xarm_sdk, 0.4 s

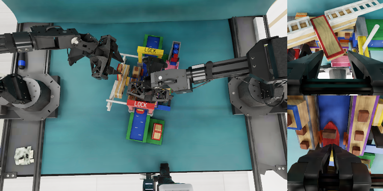R -24 2 82, -4 17 -98, -19 -97 -16, 0. L 86 97 153, -10 -50 -86, 98 -19 0, 43. Camera -164 7 800, 21 0 -98, -2 -100 0
right.set_servo_cartesian([-24.1, 2.2, 82.2, -170.6, 4.3, -10.6])
right.set_gripper_position(0)
left.set_servo_cartesian([86.1, 96.8, 153.4, -179.8, 30.8, 79.3])
left.set_gripper_position(568)

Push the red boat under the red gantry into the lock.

right.set_servo_cartesian([-27.2, 9.8, 65.7, -169.8, 4.5, -10.6])
left.set_servo_cartesian([85.9, 97.0, 153.3, -179.7, 30.8, 79.3])
left.set_gripper_position(593)
